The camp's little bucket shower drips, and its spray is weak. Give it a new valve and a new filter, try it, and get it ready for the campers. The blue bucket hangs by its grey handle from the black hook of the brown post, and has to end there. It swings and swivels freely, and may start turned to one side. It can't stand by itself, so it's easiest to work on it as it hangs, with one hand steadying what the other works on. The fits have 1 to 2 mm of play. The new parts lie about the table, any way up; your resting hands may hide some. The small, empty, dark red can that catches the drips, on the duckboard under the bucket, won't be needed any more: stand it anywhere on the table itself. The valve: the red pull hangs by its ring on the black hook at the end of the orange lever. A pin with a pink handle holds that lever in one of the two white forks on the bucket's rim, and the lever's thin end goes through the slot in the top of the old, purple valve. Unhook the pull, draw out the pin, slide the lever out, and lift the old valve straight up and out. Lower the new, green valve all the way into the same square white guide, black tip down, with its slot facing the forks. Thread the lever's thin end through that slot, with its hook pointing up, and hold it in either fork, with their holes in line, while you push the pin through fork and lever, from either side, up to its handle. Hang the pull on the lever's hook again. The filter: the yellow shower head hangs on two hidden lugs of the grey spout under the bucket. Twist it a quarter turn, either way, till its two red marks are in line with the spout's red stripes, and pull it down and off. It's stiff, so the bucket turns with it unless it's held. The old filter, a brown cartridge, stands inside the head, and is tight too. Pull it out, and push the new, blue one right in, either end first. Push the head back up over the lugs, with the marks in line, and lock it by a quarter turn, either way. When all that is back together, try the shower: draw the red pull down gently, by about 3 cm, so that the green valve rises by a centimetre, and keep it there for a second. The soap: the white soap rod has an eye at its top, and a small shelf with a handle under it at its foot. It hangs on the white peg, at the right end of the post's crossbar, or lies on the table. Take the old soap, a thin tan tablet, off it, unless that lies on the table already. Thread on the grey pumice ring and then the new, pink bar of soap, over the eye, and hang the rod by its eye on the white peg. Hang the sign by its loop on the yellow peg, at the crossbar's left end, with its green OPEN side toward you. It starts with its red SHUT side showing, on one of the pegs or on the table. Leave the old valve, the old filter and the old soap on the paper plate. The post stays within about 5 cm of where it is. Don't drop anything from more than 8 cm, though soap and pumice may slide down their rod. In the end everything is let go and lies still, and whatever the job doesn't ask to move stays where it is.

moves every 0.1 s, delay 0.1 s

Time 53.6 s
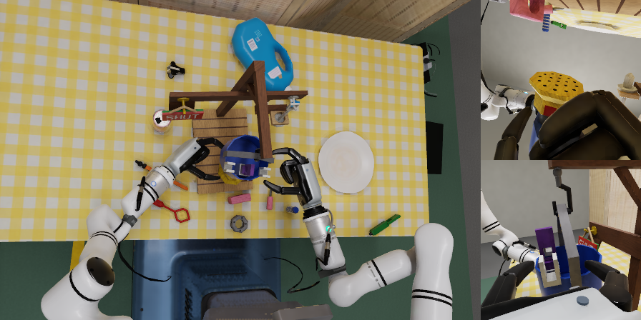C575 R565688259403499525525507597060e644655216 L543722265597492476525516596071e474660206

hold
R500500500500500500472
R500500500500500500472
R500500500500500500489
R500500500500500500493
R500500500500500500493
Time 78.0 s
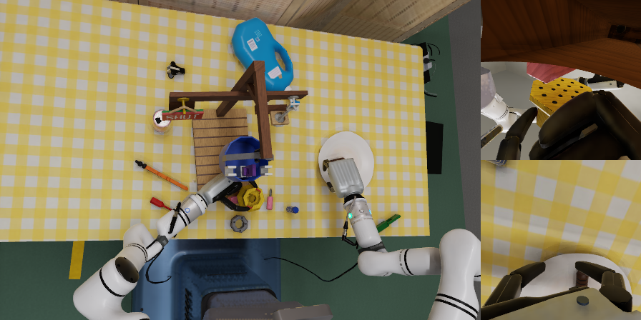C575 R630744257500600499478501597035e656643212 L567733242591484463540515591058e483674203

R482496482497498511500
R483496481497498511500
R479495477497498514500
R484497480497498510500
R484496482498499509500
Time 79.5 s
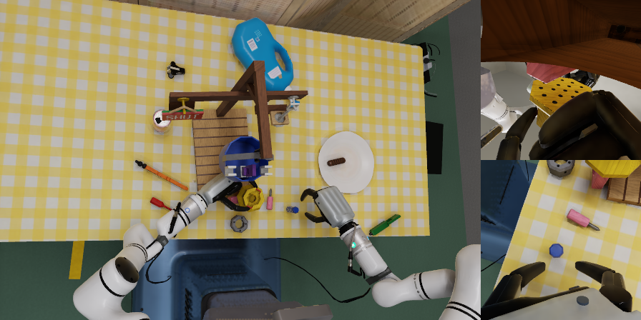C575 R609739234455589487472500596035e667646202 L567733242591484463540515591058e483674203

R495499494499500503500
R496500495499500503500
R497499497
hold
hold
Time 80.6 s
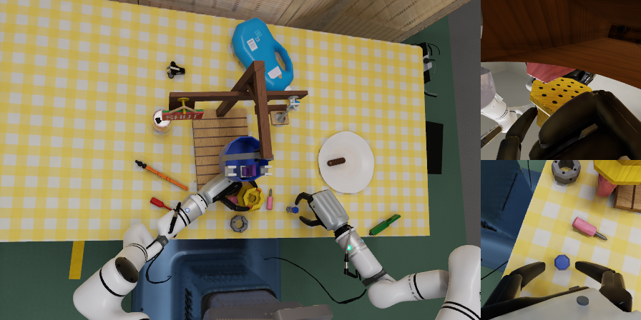C575 R606743232452587485472500596035e667650201 L567733242591484463540515591058e483674203

R498506501
R498508500
R498507500
R497507500
R498506500500501499500
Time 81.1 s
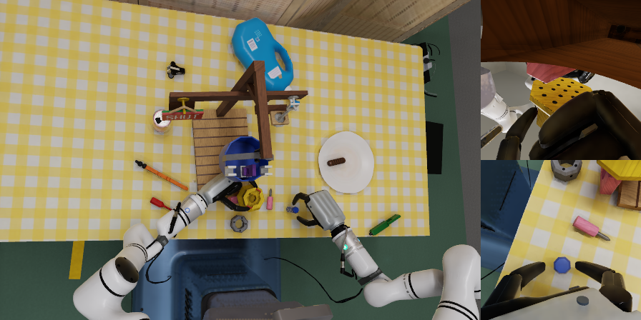C575 R605746232452587485472500596035e666654201 L567733242591484463540515591058e483674203

R499504501
hold
hold
hold
hold
R500499501501500500461
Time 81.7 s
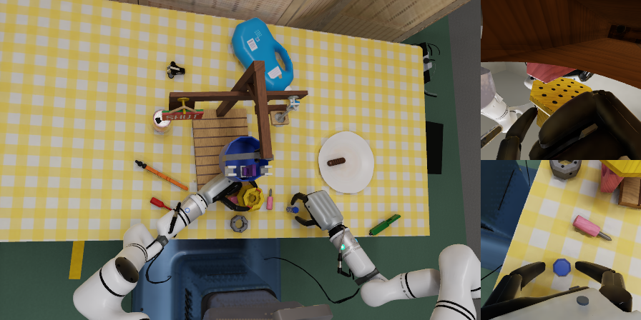C575 R605747232453587486472501596035e666655201 L567733242591484463540515591058e483674203

R500499500501499500461
R500500500500499500486
R500501499500500500486
R501500500500500500486
R500487501 L514502505504502499490
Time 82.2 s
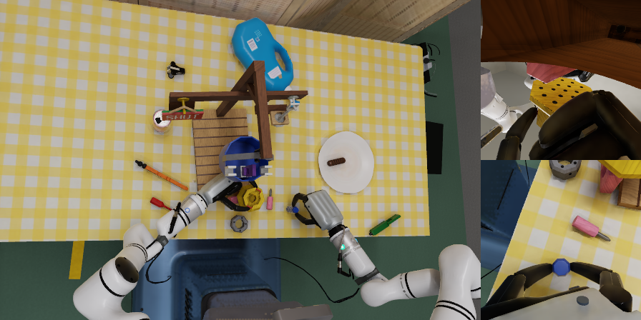C575 R605747232453587486472500596019e666655201 L567733242591484463540515591058e484675203

R500473502 L528505510508505499490
R499479502 L524503505506504499490
R499480510502495500490 L522503503506504500490
R497475516502490500490 L525504507507505500490
R497474518503491499490 L525503506506505499490
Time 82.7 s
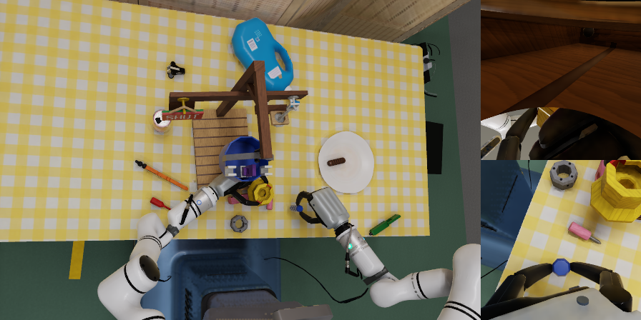C575 R605737234453587485468499595019e666645202 L576735246589487456545506589058e494680203

R497476518503490499490 L523501497504506501490
R496474520503489500490 L524498492502507503490
R498474522504489499490 L522496493500506503490
R496473517503488499490 L512492491497505504490
R494470515502486499490 L504489487494504505490
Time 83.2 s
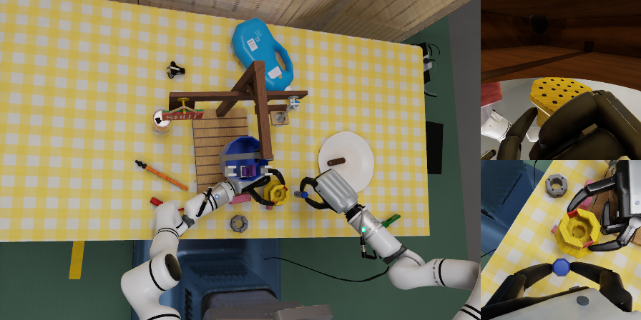C575 R602723244456587480450495586019e664627204 L588734243584492446554506584058e502679205

R495473514502488499490 L501488488494503504490
R492476501500489500490 L499488488493503505490
R487475487497490502490 L498488485492503505490
R487478486498491501490 L498489488494502504490
R489484482497493501490 L498490489494502504490
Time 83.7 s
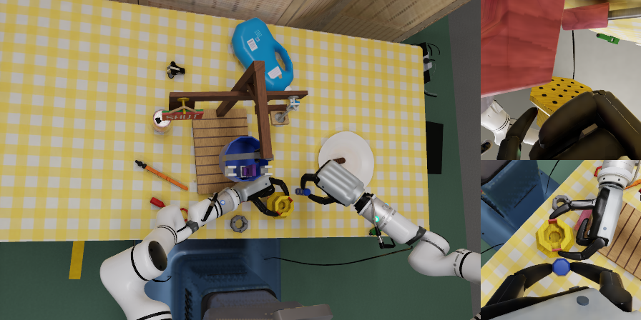C575 R597710245457586471436494577019e661615202 L588730236582492443557519580058e495667213

R489489478495496502490 L498490489494502504490
R491491479496497501490 L498491491496502503490
R492493483496497501490 L499493493497501503490
R494494488497498501490 L500495495497501502490
R496500490 L500497498
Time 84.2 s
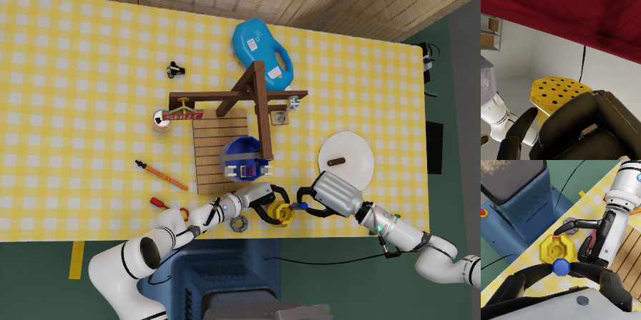C575 R592705236457582463431497573019e660609200 L587726231581491442558529576058e492659215

R496503491498499501490
R496504492
R497504494499499500490
R497504493498499500490
R497504493
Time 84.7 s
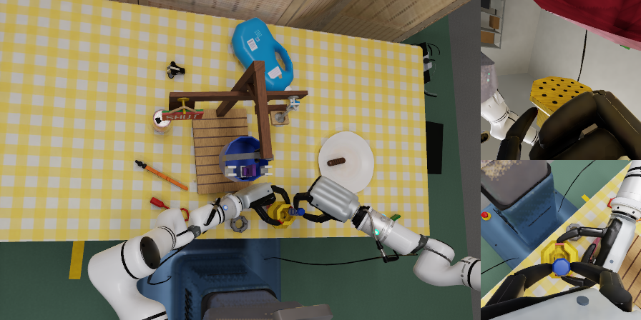C575 R591706233458581460430498571019e660609201 L587726231580491441558530575058e492658216

R497504493498499501490
R498502495
R500501498
hold
hold
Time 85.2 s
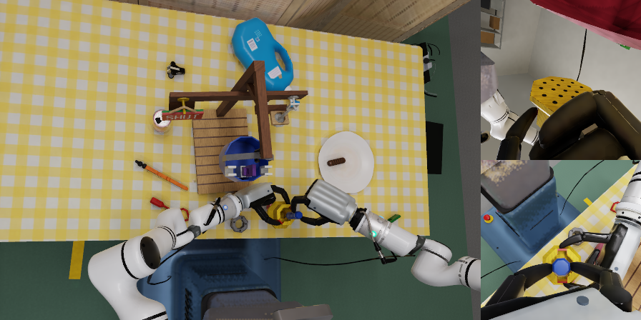C575 R590707231457580458429499571019e660611201 L587726231580491441558530575058e492657216

R499510500498501500490
R498518501497502500490
R499515501497501500490
R499511500
R499511499
R499508499
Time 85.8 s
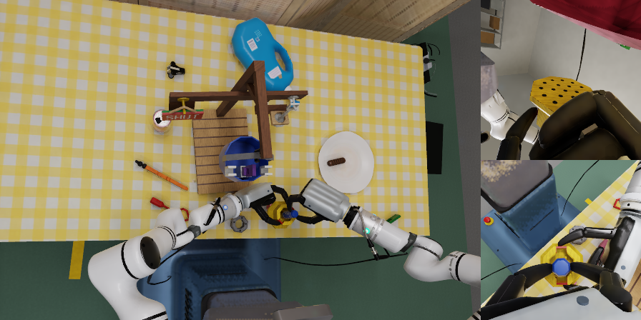C575 R589714231457579456430502571019e660616204 L587726231580491441558530575058e492657216

R499506500
R499507500
R499507499
R499507499
R500508499
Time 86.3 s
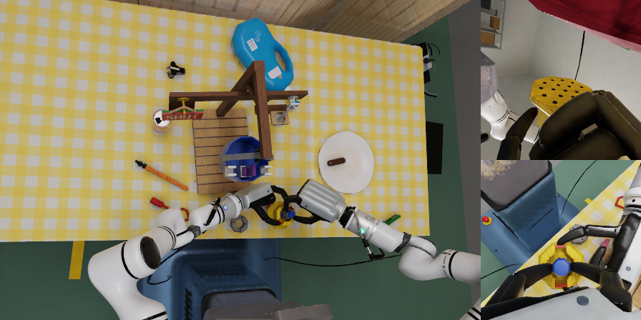C575 R589717231457579457430501572019e660620206 L587726231580491441558530575058e492657216

R500509499
R501507499 L501497500
R501504499 L501497500
R501502499 L501498500
R501502499
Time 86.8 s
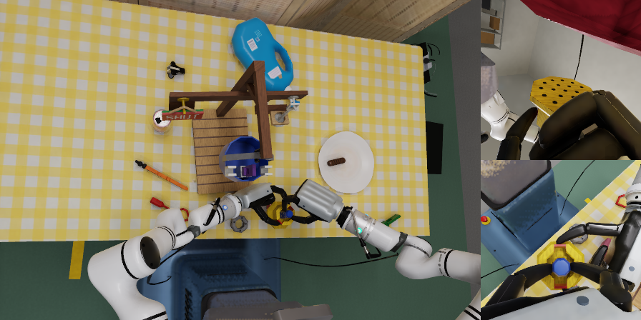C575 R588719231456579457430501572019e660622206 L587726231580491441558531575058e492657216

R501502499
R501502499
R501502499
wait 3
R501501499500500500540
R501501499500500500540
R500500500500500500539
R499498501500500500519 L499503500
R499498501501500501510 L499503500
R499498501501500501505 L499502499
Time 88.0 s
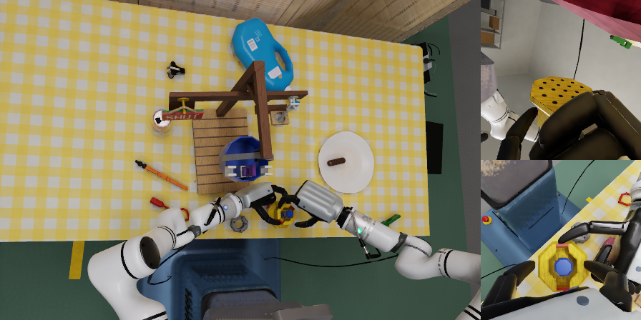C575 R589720230457579456430502572059e660622206 L588725231581491441558530576058e492657216

R499498500 L500502498
R498498500 L500502498
R498498501 L499502498
R504486507499501501500 L499502498
R510474514499502502500 L500502498
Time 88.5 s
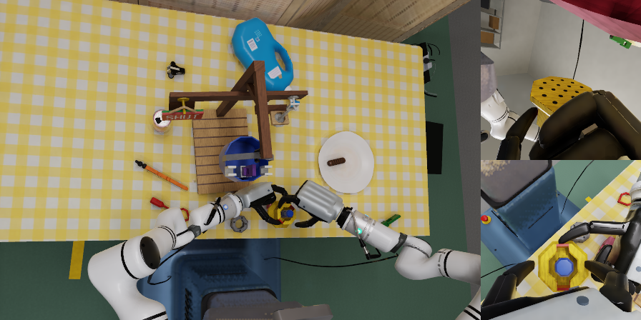C575 R589719230455577455431502573060e661622206 L588725231581491442558530576058e491657216

R506472520500506506500 L499502498
R497477518498510511500 L499502498
R491481516496513513500 L489503499503495500490
R490484515496513513500 L478503500505490499490
R488484513495513514500 L473502500503487498490
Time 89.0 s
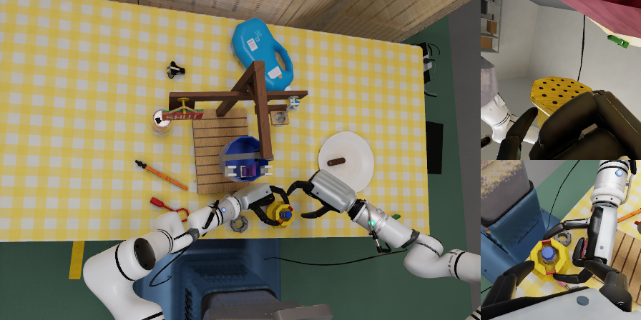C575 R589709239437567461445497584060e662619204 L584726231584493446554526580058e487659213

R488484513495513514500 L474501500503488497490
R487484513496513514500 L474501500503488497490
R488484513496513514500 L473502499504488498490
R488484513495513514500 L473503499504488497490
R488484513495513514500 L473504501504488497490
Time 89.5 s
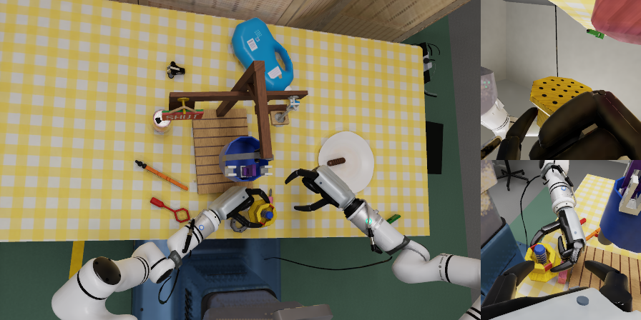C575 R584703245417549472465495594060e664625204 L572725231592493463538516591058e475666204

R488484513496513514500 L473508505504488497490
R489484514496514513500 L472510510504489496490
R489484514495514513500 L477515517503492496490
R489483513495513514500 L482518522502495497490
R494489508498508509500 L491513513
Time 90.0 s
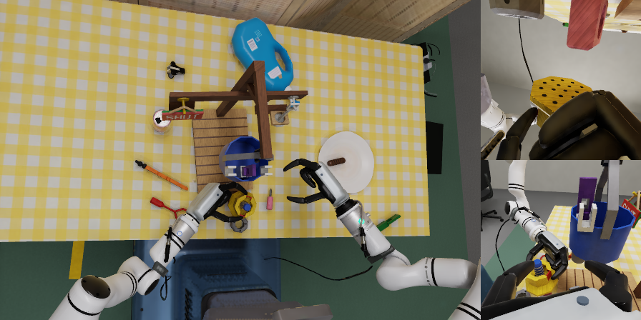C575 R578696252403525491491500600060e663633206 L558730239597487481520508598058e472674195

R494489508498508508500 L493511516500498500490
R493487512496511511500 L492511524498496499490
R493488508497508509500 L494509518500497501490
R492489508498507508500 L497505518498497502490
R491488510498509509500 L496504522496495502490
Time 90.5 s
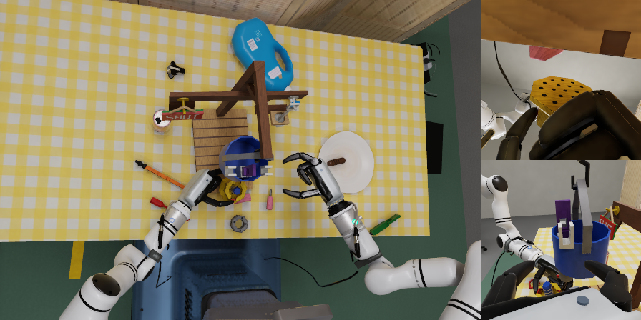C575 R576692256401511504505506600060e661640208 L554734249598487487515509598058e475677196

R491488508498508508500 L494503522496495502490
R489490508498506507500 L496500515497497502490
R487491508499505506500 L498497512497497502490
R487492507499505505500 L498496511498497502490
R492494506500504503500 L499498507
